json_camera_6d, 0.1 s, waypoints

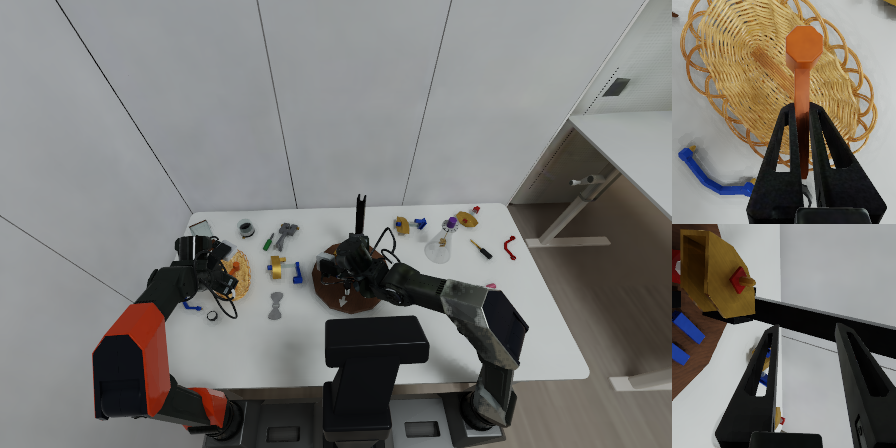R 42 49 780, -17 -41 90, -3 -91 -42, 33. L -305 147 816, 8 13 99, 89 44 -13, 7. Camera 831, -2 -62 -79
{"right": {"position": [0.042, 0.049, 0.780], "rotation": [-0.986, 0.099, -0.137, -0.032, -0.905, -0.423], "gripper": 0.033}, "left": {"position": [-0.305, 0.147, 0.816], "rotation": [0.447, -0.891, 0.081, 0.891, 0.436, -0.126], "gripper": 0.007}}

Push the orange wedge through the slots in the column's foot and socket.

{"right": {"position": [0.044, 0.049, 0.777], "rotation": [-0.969, -0.035, -0.246, 0.125, -0.924, -0.362], "gripper": 0.033}, "left": {"position": [-0.266, 0.142, 0.793], "rotation": [0.589, -0.808, 0.031, 0.799, 0.576, -0.170], "gripper": 0.000}}
